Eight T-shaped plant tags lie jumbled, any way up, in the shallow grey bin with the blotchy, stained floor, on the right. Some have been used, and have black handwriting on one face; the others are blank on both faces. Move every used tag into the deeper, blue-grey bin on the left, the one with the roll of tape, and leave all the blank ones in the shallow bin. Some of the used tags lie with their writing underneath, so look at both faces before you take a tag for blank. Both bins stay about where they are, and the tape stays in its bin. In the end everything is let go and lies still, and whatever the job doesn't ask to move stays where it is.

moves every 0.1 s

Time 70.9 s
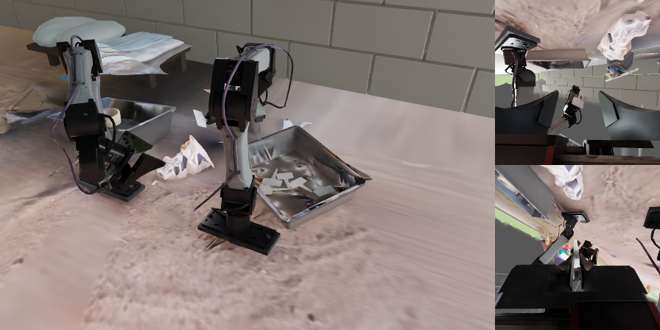C534 R472635506435575514535546418012 L436651484561568541450493586087

hold
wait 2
R513508498503500495490
R524515495505500491490
R535522492506500487490
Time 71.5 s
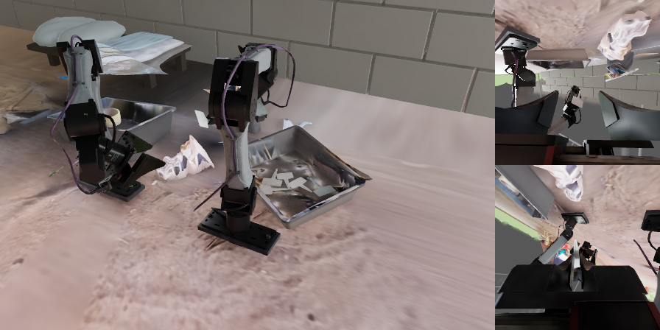C534 R475635506436576516536547420012 L436651484561568541450493586087

R541528488506500483490
R542531484506499481490
R542532484506498480490
R544532486506497479490
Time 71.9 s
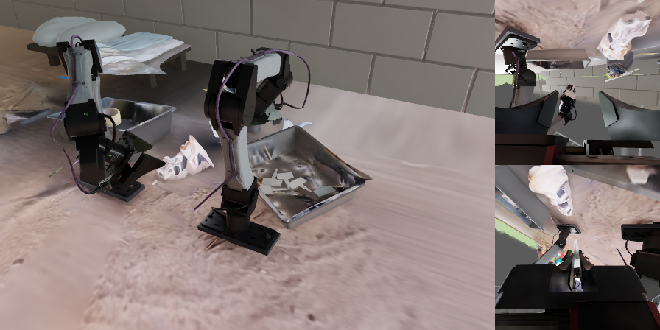C534 R486641502447582520541546421012 L436651484561568541450493586087

R545533487505497479490
R545533487504497479490
R546533486503497478490
R546532486502496478490
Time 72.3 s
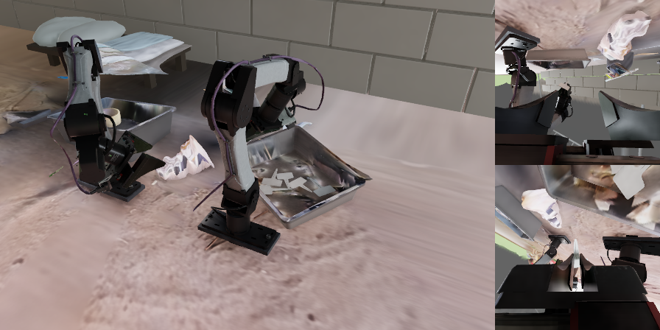C534 R497648499459589523548542423012 L436651484561568541450493586087

R547532486501496478490
R547532486500497478490
R547532485499497478490
R548532485498497478490
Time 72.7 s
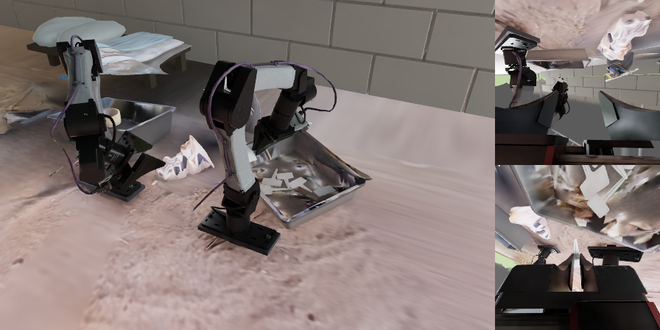C534 R508655496473594522555534424012 L436651484561568541450493586087

R549531486497497478490
R550531486496497479490
R550532485495497479490
R550534484493498480490
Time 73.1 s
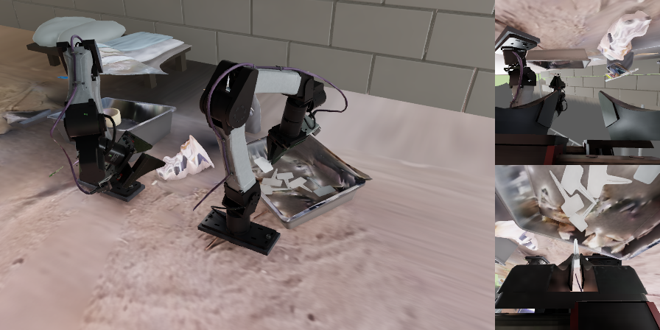C534 R519662493487597521561524424012 L436651484561568541450493586087

R550535484492498481490
R548536485491498482490
R546538485491499483490
R539540486492499485490
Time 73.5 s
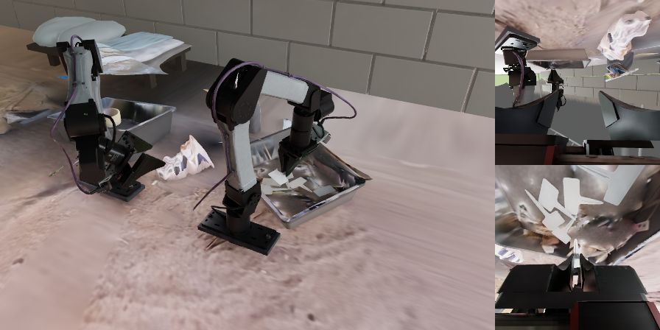C534 R529671491497599514564513424012 L436651484561568541450493586087

R533538487494500487490
R528534490495500488490
R523524492496500490490
R519522493497500491490
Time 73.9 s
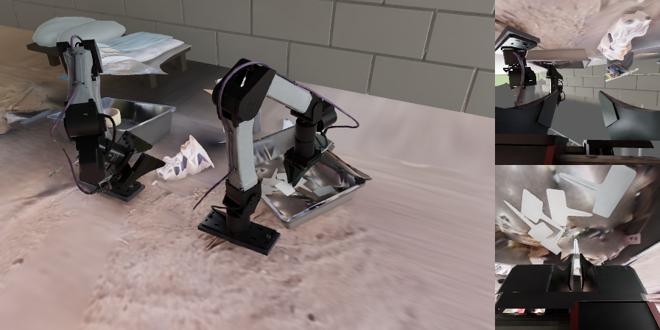C534 R534678490503599512566507425012 L436651484561568541450493586087

R515521492497501492490
R512522490496501493490
R512521490496501494490
R512519491496501494490
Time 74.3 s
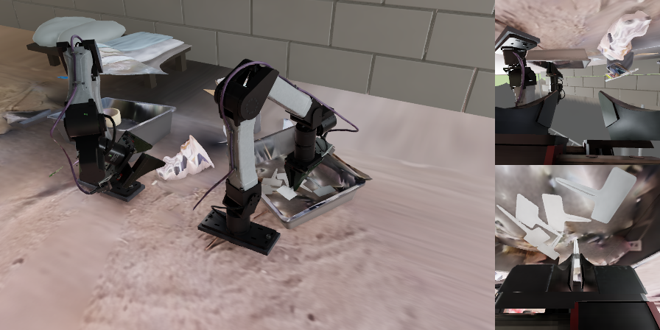C534 R535682490504599512566506425012 L436651484561568541450493586087

R511518491497502494490
R510518490496502495490
R510517490496502495490
R510515490496502495490
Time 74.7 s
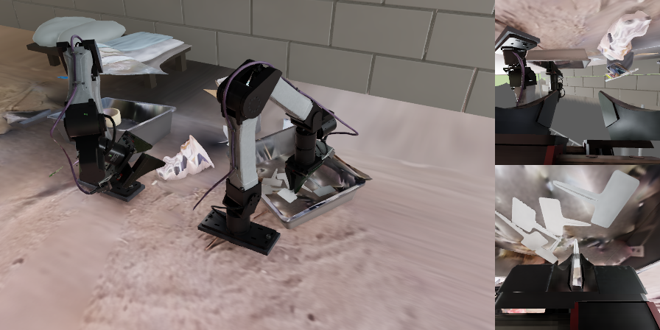C534 R536685490505599512566506425012 L436651484561568541450493586087

R509512489496502495490
R508510489496502495490
R508509488496502496490
R507509488496502496490
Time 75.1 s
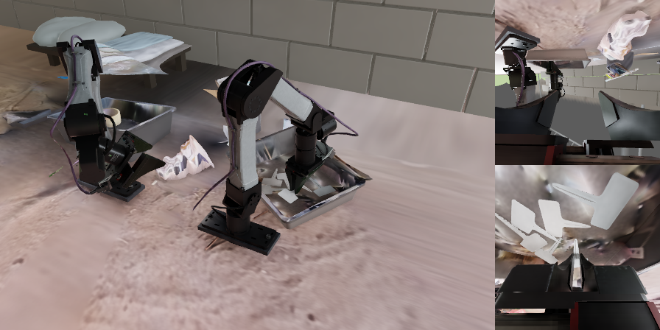C534 R536685490506599512566505425012 L436651484561568541450493586087

R507509488496502496490
R506508490497501496490
R505504494498500497490
R504502498
